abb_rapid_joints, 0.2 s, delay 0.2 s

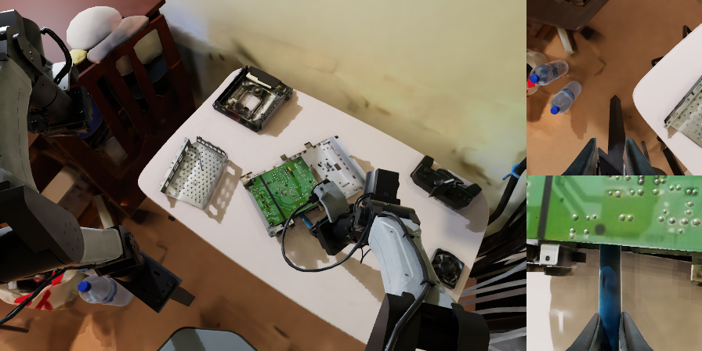R joints 20 103 60 -39 -31 -43, 281 -48 49, -6 54 -84, 90 -33 -27, 13. L joints 51 76 77 -81 1 3, 155 431 211, 13 14 -98, 74 -68 0, 18. Camera 34 -71 789, 36 23 -90, 54 -84 0
T_ROB_R: MoveAbsJ [20.5,102.6,60.3,-39.0,-31.4,-43.1], vmax, fine, tool0;
T_ROB_R: g_MoveTo 12.6;
T_ROB_L: MoveAbsJ [51.1,75.5,77.1,-81.0,0.7,3.3], vmax, fine, tool0;
T_ROB_L: g_MoveTo 18.3;

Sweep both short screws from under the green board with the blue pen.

T_ROB_R: MoveAbsJ [21.8,102.4,60.3,-37.2,-28.4,-37.4], vmax, fine, tool0;
T_ROB_R: g_MoveTo 0.0;
T_ROB_L: g_MoveTo 18.5;
